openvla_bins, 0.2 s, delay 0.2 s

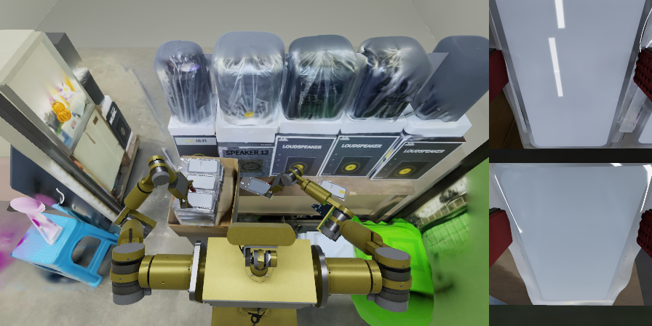R 141 165 1572, -36 35 86, -40 78 -48, 79. L -261 182 1274, 24 53 81, 9 -85 53, 80. Camera 1432, -2 -53 -85

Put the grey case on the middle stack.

128 123 120 128 128 128 198 128 123 120 128 128 128 254
